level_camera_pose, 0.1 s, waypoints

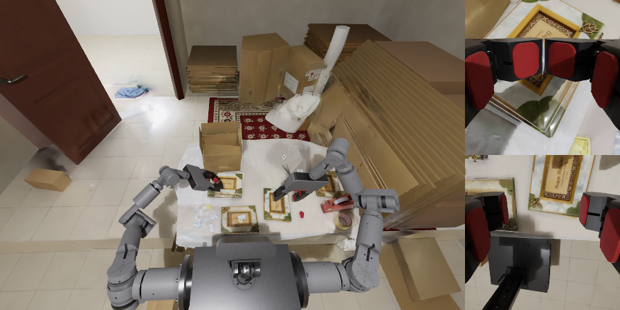R 329 997 509, -16 98 13, 99 15 5, 106. L -67 1147 702, 61 73 31, 46 -1 -89, 1. Camera 1256, 1 77 64, 100 -2 0
R582749377484598513599515505106 L483787425561573531546499411001

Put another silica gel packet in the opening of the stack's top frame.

R582750377485598513599514506106 L495787434561571537533520408000
